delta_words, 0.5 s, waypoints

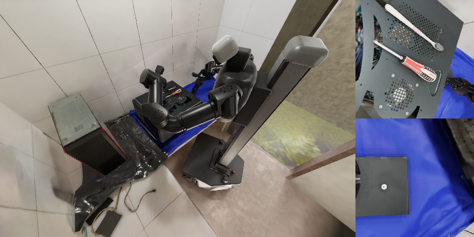R 183 907 1182, -45 89 -12, -23 2 97, 6. L -100 632 813, 28 78 56, 89 0 -45, 92. Camera 944, 1 76 65, 100 -1 0

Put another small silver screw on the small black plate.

R left 16 down 13 away 25 tipaway 1 tipleft 1 close 6 L right 0 open 1
